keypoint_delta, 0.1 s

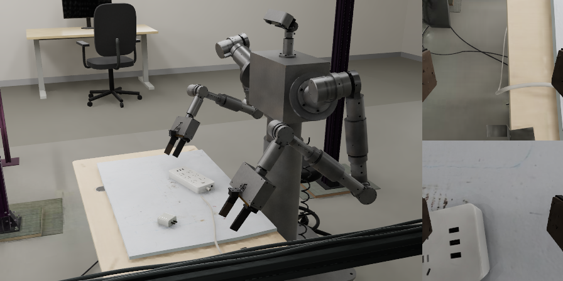R -167 759 1928, -44 79 -44, -48 20 85, 78. L 55 709 1266, -53 82 -20, -35 0 94, 78. Camera 851, 0 34 94, 100 0 0

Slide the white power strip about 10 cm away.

R544501444537518510522514502 L500500500500499500500500500
